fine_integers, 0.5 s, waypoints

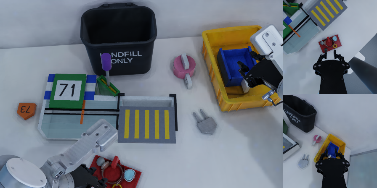R 620 -289 172, 83 24 -50, 47 -79 39, 29. L 385 69 99, 33 -33 -88, -70 -72 0, 27. Camera 203 -19 744, 51 -2 -86, -4 -100 0
61957,-28903,17220,24565,9706,15162,2924,38550,6892,9875,26699,-10850,6577,2706

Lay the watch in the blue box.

63291,-32587,8925,29556,3987,9922,3030,38549,6891,9873,26697,-10841,6576,2770
